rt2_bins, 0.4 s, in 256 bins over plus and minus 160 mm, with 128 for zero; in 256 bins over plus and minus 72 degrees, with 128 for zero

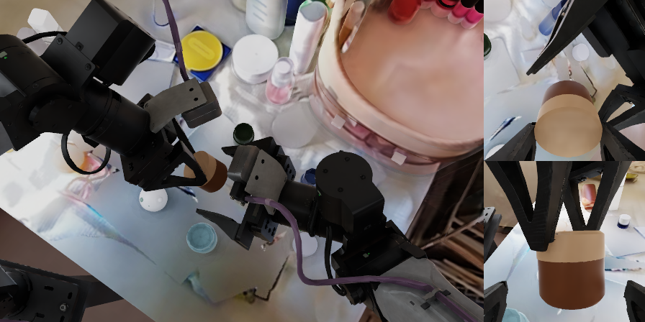R 219 32 149, 11 95 -30, 99 -12 -3, 86. L 226 68 182, -7 -66 -75, -70 -50 51, 44. Camera 112 -25 704, 25 6 -97, 23 -97 0

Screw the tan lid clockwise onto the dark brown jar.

0 128 128 128 128 128 129 8 128 128 128 128 128 128 255
